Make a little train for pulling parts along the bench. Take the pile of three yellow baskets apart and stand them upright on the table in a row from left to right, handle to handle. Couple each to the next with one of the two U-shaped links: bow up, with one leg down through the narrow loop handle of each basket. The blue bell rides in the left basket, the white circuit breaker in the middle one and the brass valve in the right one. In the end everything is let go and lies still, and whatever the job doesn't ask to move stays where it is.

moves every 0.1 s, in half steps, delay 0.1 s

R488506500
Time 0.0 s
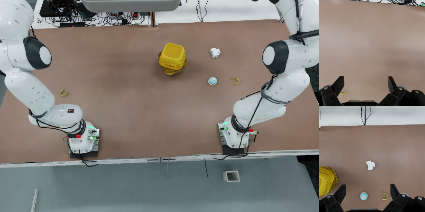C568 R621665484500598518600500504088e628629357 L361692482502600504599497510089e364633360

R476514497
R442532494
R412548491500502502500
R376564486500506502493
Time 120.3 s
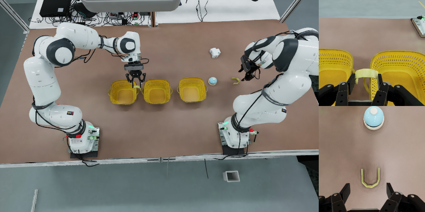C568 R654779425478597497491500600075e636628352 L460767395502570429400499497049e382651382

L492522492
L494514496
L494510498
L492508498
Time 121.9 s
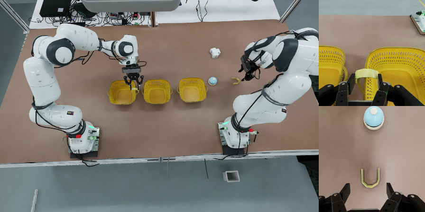C568 R654779425478597497491500600075e636628352 L455772394502570429400499497049e381650381

L494490496
L498494498
hold
hold
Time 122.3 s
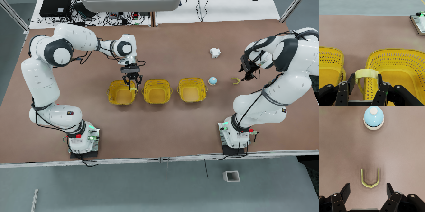C568 R654779425478597497491500600075e636628352 L454770394502571430400500496049e381648379

L504504500
L504504500
L504504500
L504504500
L504504500
L504504500
L504504500
L504504500
L504502502
L504502502
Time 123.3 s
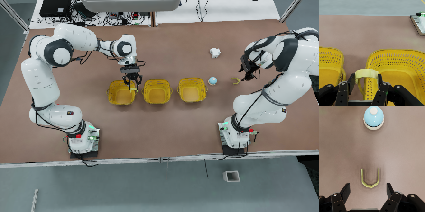C568 R654779425478597497491500600075e636628352 L454771394503571430400500496049e381648379

L504500502
L504498504
L504498504
L502496504
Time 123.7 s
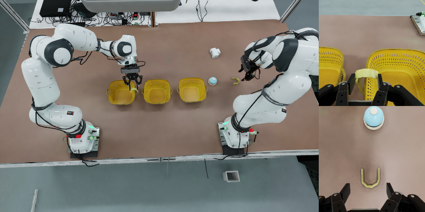C568 R654779425478597497491500600075e636628352 L454771394503571429400500496049e381648379

L502498500
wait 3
L500488498
L500478500
L506460500
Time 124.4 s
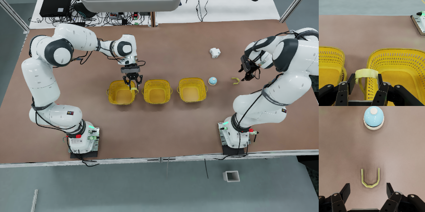C568 R654779425478597497491500600075e636628352 L455771394503571429400500496049e381648380

L510446500
L522450501
L532458501
L534476499
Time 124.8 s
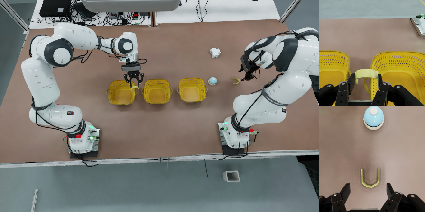C568 R654779425478597497491500600075e636628352 L458766395504570429400502497049e381648379

L534490497502498506490
L524502495500498506490
L516512496498498506490
L508516500498496506490
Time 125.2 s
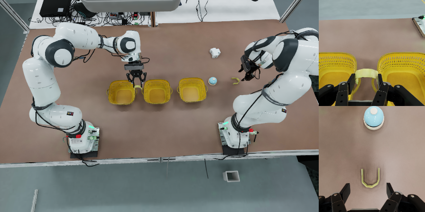C568 R654779425478597497491500600075e636628352 L462764395503571430400502498049e383649379

L502518502500496506490
L500514504500496506490
L498508506502496506490
L498506508504496506490
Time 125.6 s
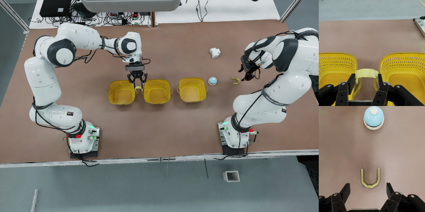C568 R654779425478597497491500600075e636628352 L463766394503569428400502498049e383650381

L498504508504496506490
L496504506504496506490
L496504506504498506490
L496504504
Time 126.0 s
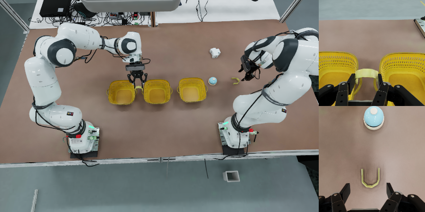C568 R654779425478597497491500600075e636628352 L463766394504569428400501496049e383650381

L496504502
L496504502
L496502502
hold
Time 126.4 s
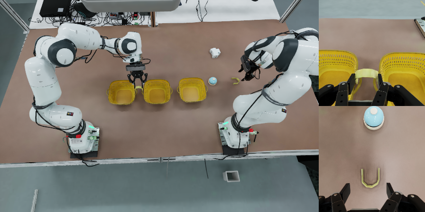C568 R654779425478597497491500600075e636628352 L463766394503570429400500496049e384650381

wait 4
L500498498
hold
L502498498
L504498498
L504498498
hold
hold
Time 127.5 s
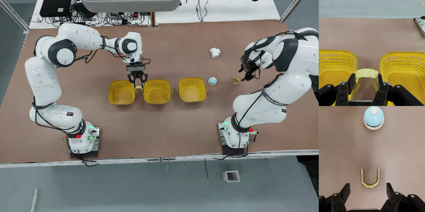C568 R654779425478597497491500600075e636628352 L463766395502571429400499496049e384650381

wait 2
L502502498
L502504498
L502512498
L502518498
L500524498
L500528498
L500528496
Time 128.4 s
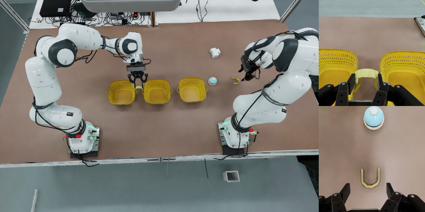C568 R654779425478597497491500600075e636628352 L463767395502571430400499496049e384651381

L500530494
L502532494
L500528494
L500524496
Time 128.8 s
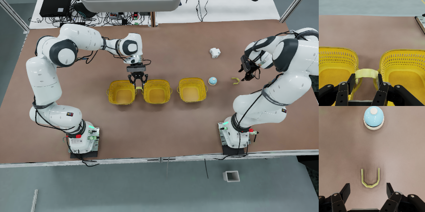C568 R654779425478597497491500600075e636628352 L463769395502571430400499496049e385651382

L500518496
L500514496
L502514496
L502514496
L502512496
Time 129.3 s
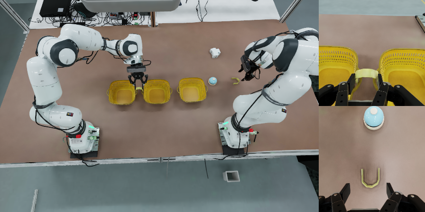C568 R654779425478597497491500600075e636628352 L463771395502571430400499496049e385652382

L500510496
L500504498
hold
hold
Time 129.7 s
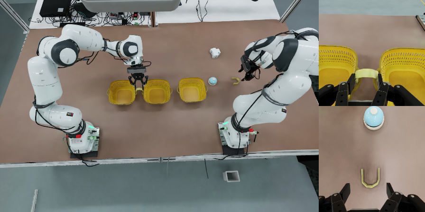C568 R654779425478597497491500600075e636628352 L464772394502570429400499496049e385653383

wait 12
R498514500500498500500 L500498498
R496528502 L504498498
R494556504502496500500 L506498498
R490580508 L508500498
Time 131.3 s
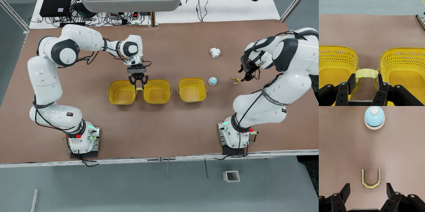C568 R654781425478597497491501600075e636629354 L464772394502571429400499496049e385653383

R490586510 L510500500
R488584508 L510500500
R492564508 L510502500
R494546510 L508502500
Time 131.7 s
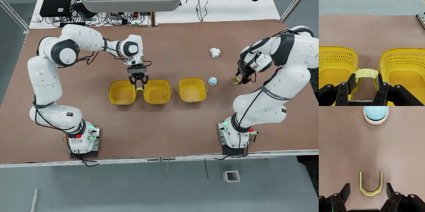C568 R652791424477597496489501599075e638632363 L464772394502571430400500496049e385653383

R498524512 L508502498498500502514
R500510510 L506504498498500502511
R500502510 L506504498498500502511
R500500508 L506504498498500502509
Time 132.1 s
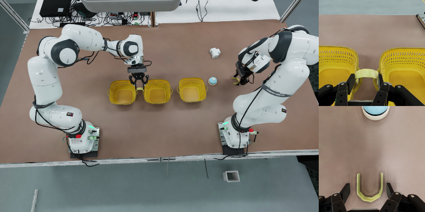C568 R652796425477597496489502599075e639634368 L465772395502571430400500497056e385653383

R500502506 L506504498
R498502504 L504504498
L502506500
L500504502
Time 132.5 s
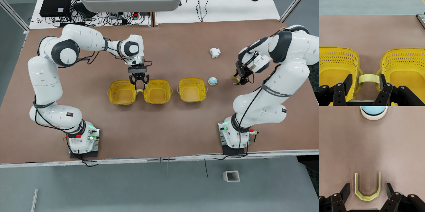C568 R652795426477597497489500599075e639634368 L466771394502571429400500497060e386653383

R498502496 L498504502
R498502494
R498502494
R500500496
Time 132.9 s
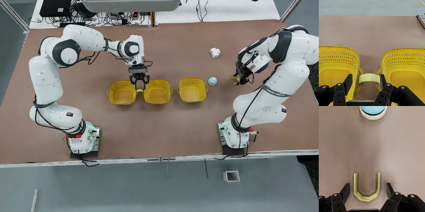C568 R651796426478597498489500599075e639635368 L466772394502570429400499497060e386654384

hold
L498474510
L497450518
L479422539502496502500
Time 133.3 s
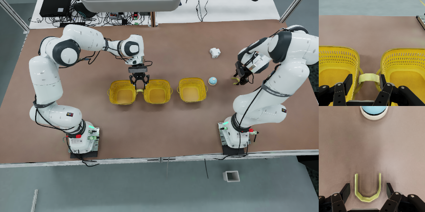C568 R651796426478597498489500599075e639635368 L466771395502570428400499497060e386654384

L460400557504492506500
L403408581511464528500
L357424598516438549500
L329448593520414565500
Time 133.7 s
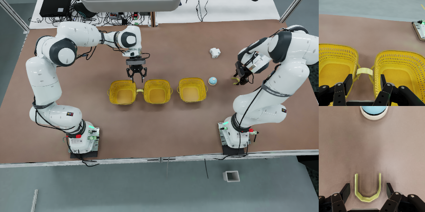C568 R651796426478597498489500599075e639635368 L459760405502571430401490487060e383651381

L320464574520402571500
L326478549518394573500
L337488531518390571500
L345496519518386567500
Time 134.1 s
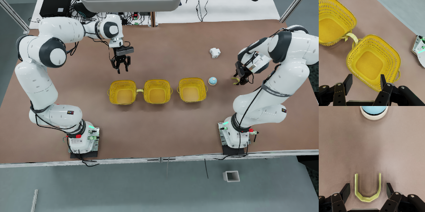C568 R651796426478597498489500599075e639635368 L433755420506579438430459441060e376641372

L350498513518384563500
L350500505516382559500
L350500499516380555500
L350502489514378550500
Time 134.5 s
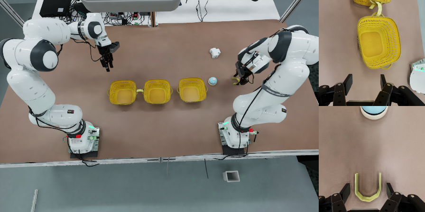C568 R652796426478598498489500599075e639635368 L410754426510586449493450414060e371634361

L350504483513374546500
L353506473511372542500
L355506467511372538500
L359506460509370534500
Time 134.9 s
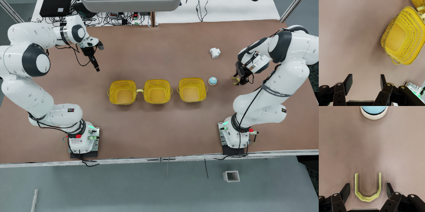C568 R652796426478598498489500599075e639635368 L386756426515591462559461429060e367629350

L363506454507368530500
L366508446505366524500
L370508442505366520500
L374510432504364514500
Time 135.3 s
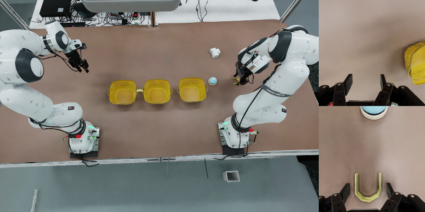C568 R652796426478598498489500599075e639634368 L364757422519595474596476484060e365627339

L376510426504364512500
L380512418502362508500
L383514412500362504500
L387516402498362498500
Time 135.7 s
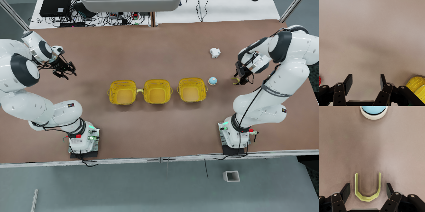C568 R652796426478598498489500599075e639634368 L343760412525596487585485551060e364626330

L389516397496362496500
L393520387494362492500
L398522381494364488500
L404528365493364484500
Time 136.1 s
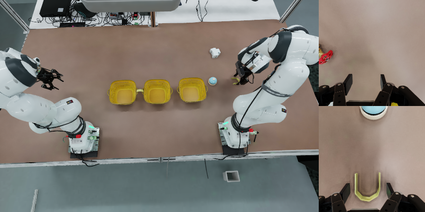C568 R652796426478598498489500599075e639634368 L324763397531595501531489594060e364625324

L407532353491364480500
L421538349491382480500
L433544354493402482500
L457546395494434488500
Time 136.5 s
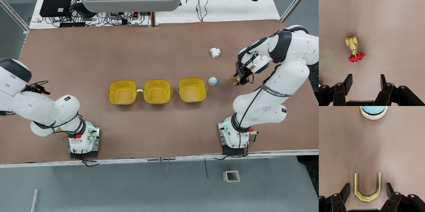C568 R652796426478598498489500599075e639634368 L308768374535593515467496594060e363625322

L476546431498460492500
L491536472498480496500
L498526492500488500500
L500516502502492502500
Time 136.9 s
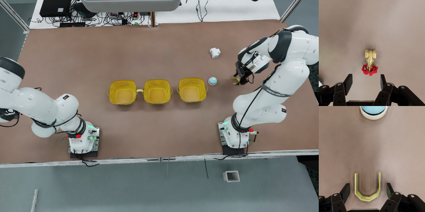C568 R652796426478598498489500599075e639634368 L304773362536591520449501586060e360626322

L498508504504494502500
L500506506504494502500
L500506506504494502500
L500506502
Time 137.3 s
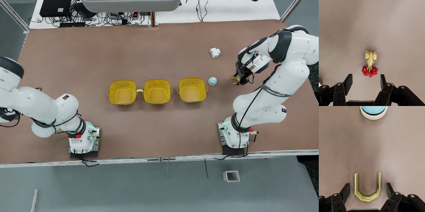C568 R652796426478598498489500599075e639634368 L304773362535591521447501585060e359626323

L502506500
L504504498
L504504498
hold
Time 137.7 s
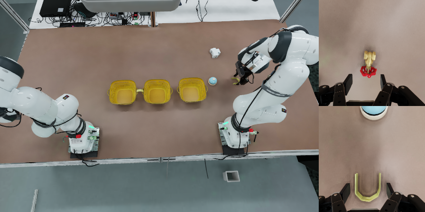C568 R651796426478597498489500599075e639634368 L304774363534591522446500584060e359626323

hold
hold
hold
hold
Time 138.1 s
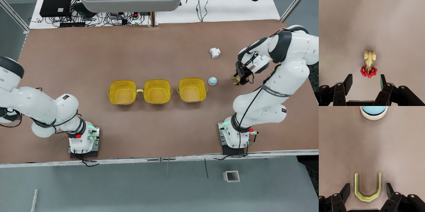C568 R651796426478597498489500599075e639634368 L304774363534591522446500584060e359626323

hold
R500500498498498500460
R500500498498498500460
R500500500500500500460
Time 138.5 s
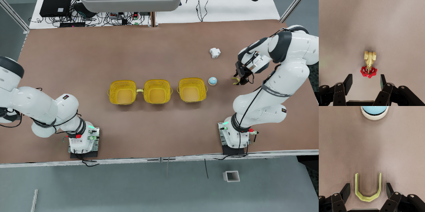C568 R652796426478597497488500599067e639634368 L304774363534591522446500584060e359626323

R500500502500502500460
R498500502500502500460
R498502502500502500460
R498502502500502500460
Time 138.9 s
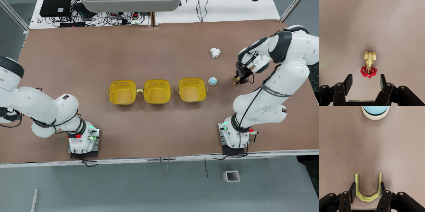C568 R652796426478597497488500599050e639634368 L304774363534591522446500584060e359626323

hold
hold
hold
hold
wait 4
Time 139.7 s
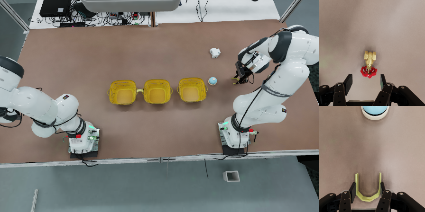C568 R651796426478597497489500599050e639634368 L304774363534591522446500584060e359626323

R500494502
R500484502
R492468502
R484452500
R458440499494504500490
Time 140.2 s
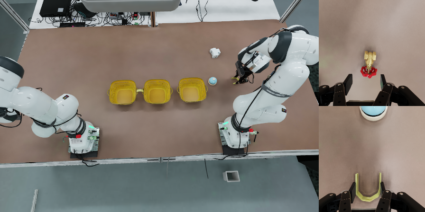C568 R651795426478597498490500599050e638634367 L304774363534591522446500584060e359626323

R436436496488506498490
R408434497480514493490
R390434499472520491490
R374436504464528487490
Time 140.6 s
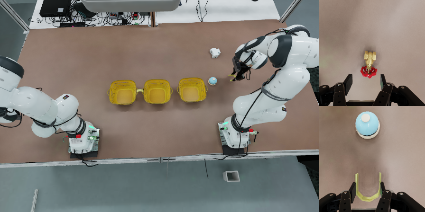C568 R640787428478597492496507600050e634631361 L304774363534591522446500584060e359626323

R366436514460532485490
R361438520455538481490
R359442524451540476490
R359448520445544470490
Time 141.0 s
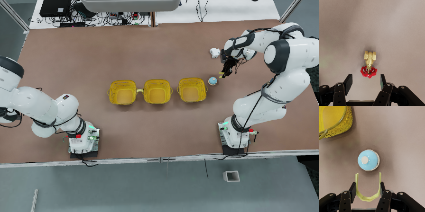C568 R614775428482595473520531593050e628630359 L304774363534591522446500584060e359626323

R357458520441546466490
R357468516437548460490
R360476512435548456490
R364482502436546450490
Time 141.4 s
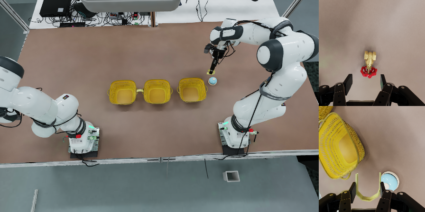C568 R592765426487587452546548575050e623633365 L304774363534591522446500584060e359626323

R366484494436544446490
R367486482436540442490
R363484472438540440490
R361486458438538438490
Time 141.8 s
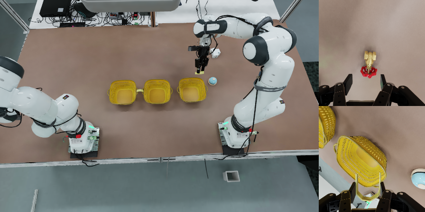C568 R570759420496570429575549544050e615643380 L304774363534591522446500584060e359626323

R364488448440534436490
R368494434442530434490
R370500426444526434490
R378512426450520440490
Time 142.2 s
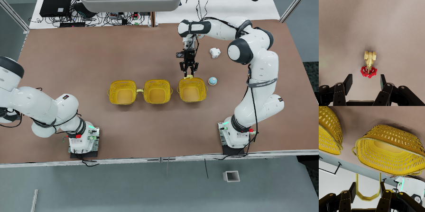C568 R549755408501546411595528516050e604657391 L304774363534591522446500584060e359626323

R386522430458514447490
R409536453469508463490
R427544474479506475490
R454552497486506488490
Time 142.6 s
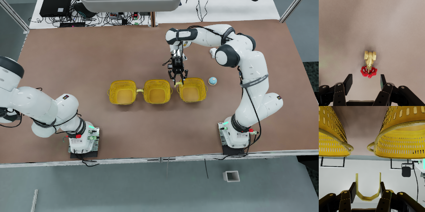C568 R532757395505527404600503507050e594670395 L304774363534591522446500584060e359626323

R476552511490506496490
R489544518494504500490
R495536520496504500490
R497524518
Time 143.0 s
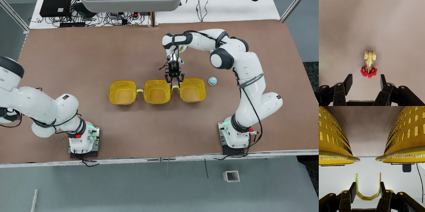C568 R528764393506523403600499506050e590677397 L304774363534591522446500584060e359626323

R497516518
R500512516
R500512516
R500512514
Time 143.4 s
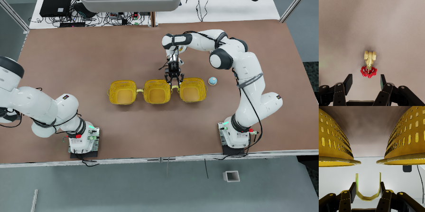C568 R527765393506523403600499506050e590678397 L304774363534591522446500584060e359626323

R500512514
R502512512
R504510510
R504504506
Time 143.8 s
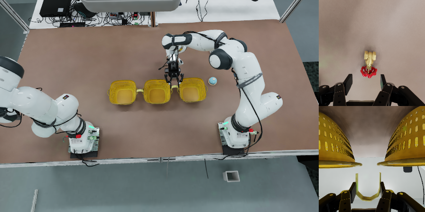C568 R527766394505523403600499505050e590680398 L304774363534591522446500584060e359626323

R502500504
R500496500
R498494498
R498494496
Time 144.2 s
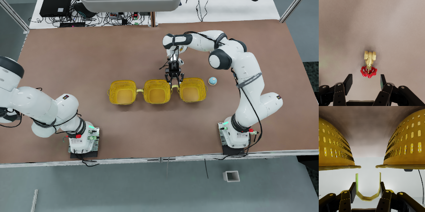C568 R527767395504522403600499504050e590681399 L304774363534591522446500584060e359626323

R498496496
hold
hold
hold
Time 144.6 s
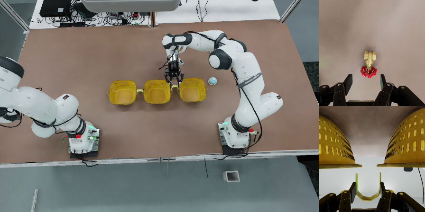C568 R527766395505522403600500505050e590681399 L304774363534591522446500584060e359626323

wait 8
R504504498
R504508496
R504512496
R504514496
R504514496
R504514498
R502514498
R502514500
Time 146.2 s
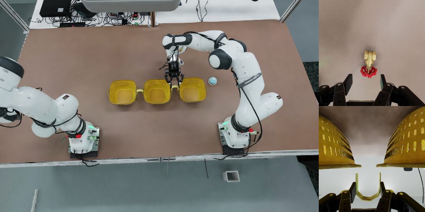C568 R527766394505522402600499505050e590681399 L304774363534591522446500584060e359626323

R502514500
R502512500
R502512500
R502510500
R502508502
R502504502
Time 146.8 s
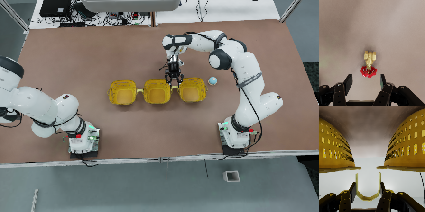C568 R527768394504522403600499504050e590681399 L304774363534591522446500584060e359626323

R502504502
hold
hold
hold
R500504500
